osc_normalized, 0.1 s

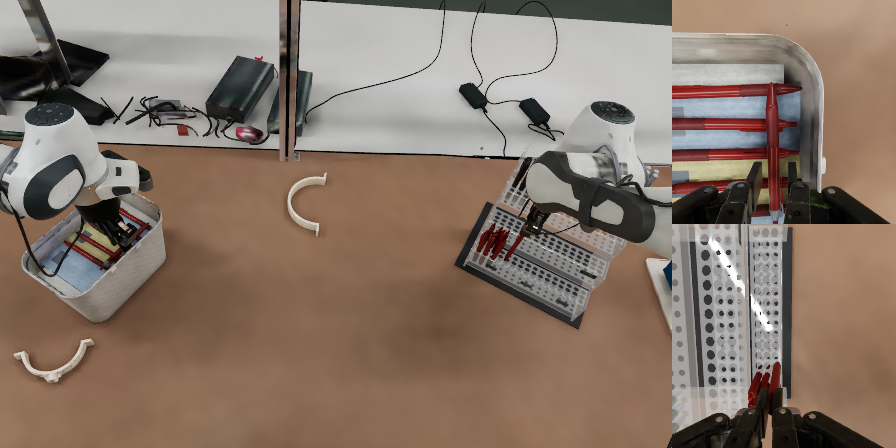R 599 -519 211, 0 0 -100, -86 51 0, 8. L 581 342 156, -4 -7 -100, -55 -83 8, 25. Camera -10 -6 1097, 57 -9 -82, -3 -100 9

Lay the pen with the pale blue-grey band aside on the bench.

[-0.002, 0.001, -0.003, 0.000, 0.000, 0.000, 0.99, -0.001, -0.001, -0.003, 0.000, 0.000, 0.000, 0.43]
